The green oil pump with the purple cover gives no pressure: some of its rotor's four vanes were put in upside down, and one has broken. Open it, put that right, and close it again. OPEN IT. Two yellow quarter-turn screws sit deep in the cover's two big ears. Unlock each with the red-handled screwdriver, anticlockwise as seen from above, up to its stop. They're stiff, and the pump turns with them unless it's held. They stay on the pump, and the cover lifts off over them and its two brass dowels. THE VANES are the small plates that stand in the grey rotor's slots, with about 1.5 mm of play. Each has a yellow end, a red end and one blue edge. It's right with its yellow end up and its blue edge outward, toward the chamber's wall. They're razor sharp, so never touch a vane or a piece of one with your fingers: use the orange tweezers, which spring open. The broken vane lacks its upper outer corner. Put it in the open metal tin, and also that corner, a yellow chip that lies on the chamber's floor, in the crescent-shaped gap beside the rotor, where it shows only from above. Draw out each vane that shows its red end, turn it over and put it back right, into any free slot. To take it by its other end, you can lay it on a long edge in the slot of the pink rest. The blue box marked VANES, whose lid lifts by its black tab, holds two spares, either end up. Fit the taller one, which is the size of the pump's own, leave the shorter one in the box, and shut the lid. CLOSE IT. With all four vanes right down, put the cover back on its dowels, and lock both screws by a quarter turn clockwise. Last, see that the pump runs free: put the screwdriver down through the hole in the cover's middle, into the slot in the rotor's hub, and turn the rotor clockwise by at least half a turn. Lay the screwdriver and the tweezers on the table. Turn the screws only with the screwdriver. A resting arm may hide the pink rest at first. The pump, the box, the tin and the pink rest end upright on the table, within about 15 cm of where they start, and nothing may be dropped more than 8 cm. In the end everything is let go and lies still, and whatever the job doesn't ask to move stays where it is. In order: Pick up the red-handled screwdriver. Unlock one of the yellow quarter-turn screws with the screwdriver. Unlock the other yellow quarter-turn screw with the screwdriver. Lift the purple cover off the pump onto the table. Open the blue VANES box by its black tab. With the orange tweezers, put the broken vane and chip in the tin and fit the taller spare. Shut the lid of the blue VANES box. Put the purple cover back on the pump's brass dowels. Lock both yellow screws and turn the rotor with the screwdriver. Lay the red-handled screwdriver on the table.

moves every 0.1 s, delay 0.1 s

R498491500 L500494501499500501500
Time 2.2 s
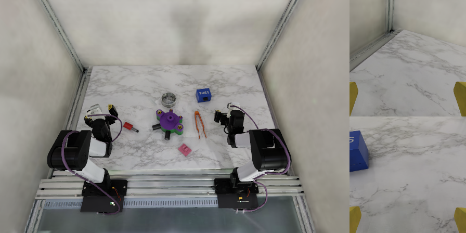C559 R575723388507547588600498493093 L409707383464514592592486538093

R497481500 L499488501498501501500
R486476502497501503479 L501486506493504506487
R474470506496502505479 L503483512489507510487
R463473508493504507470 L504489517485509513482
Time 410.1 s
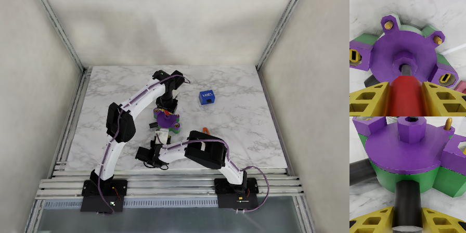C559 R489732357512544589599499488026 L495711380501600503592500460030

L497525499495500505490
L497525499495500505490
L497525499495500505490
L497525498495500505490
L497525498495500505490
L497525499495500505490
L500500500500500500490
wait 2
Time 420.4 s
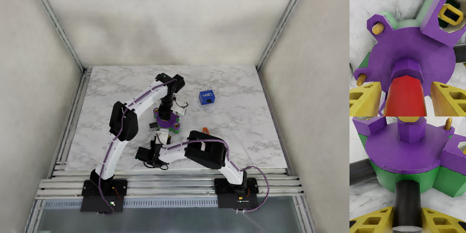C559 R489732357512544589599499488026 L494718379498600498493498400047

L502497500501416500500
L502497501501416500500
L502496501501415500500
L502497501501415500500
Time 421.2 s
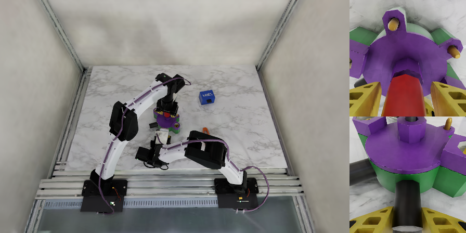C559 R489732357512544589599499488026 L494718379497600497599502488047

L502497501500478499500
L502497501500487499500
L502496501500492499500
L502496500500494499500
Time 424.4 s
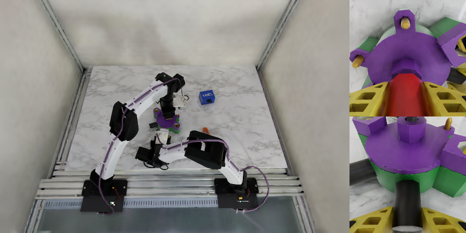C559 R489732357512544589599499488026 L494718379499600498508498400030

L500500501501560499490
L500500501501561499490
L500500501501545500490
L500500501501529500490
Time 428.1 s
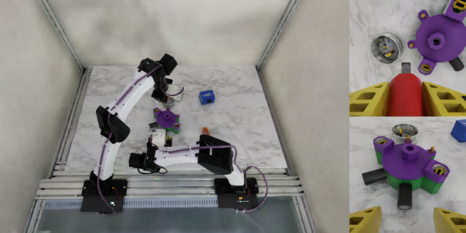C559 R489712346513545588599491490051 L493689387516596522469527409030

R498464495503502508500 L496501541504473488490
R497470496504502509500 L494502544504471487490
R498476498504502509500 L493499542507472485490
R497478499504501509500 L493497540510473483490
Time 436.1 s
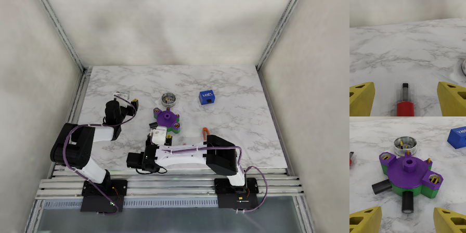C559 R488702344512544589599499488051 L445707399517532593598500482060

L498499495496500501500
L499496497
L499492498
L499489499
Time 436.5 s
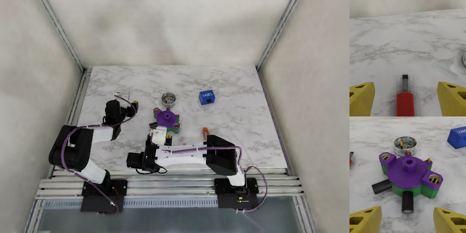C559 R488702344512544589599499488051 L445710398517537591598500482060

L499489499
L499492500
L499497500
hold
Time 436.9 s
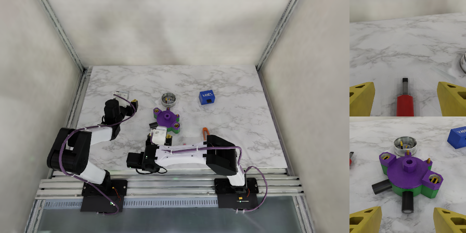C559 R488702344512544589599499488051 L445707398517535592598500482060

hold
hold
hold
hold
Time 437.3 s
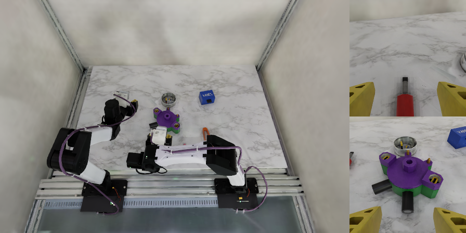C559 R488702344512544589599499488051 L445707398517535592598500482060

hold
hold
hold
hold
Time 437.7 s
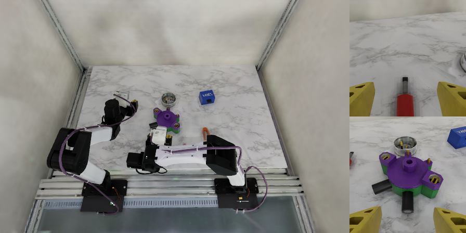C559 R488702344512544589599499488051 L445707398517535592598500482060

hold
hold
hold
hold
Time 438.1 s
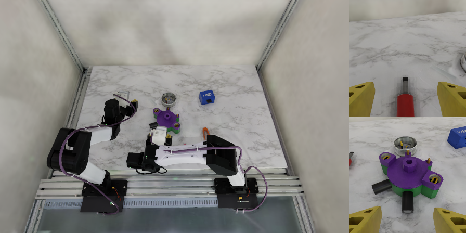C559 R488702344512544589599499488051 L444707398517535592598500482060

hold
hold
hold
hold
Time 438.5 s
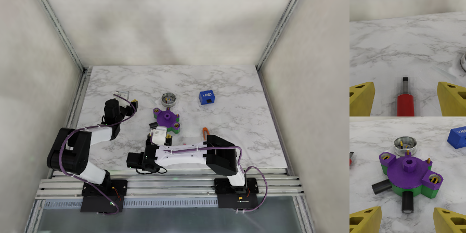C559 R488702344512544589599499488051 L444707398517535592598500482060

done
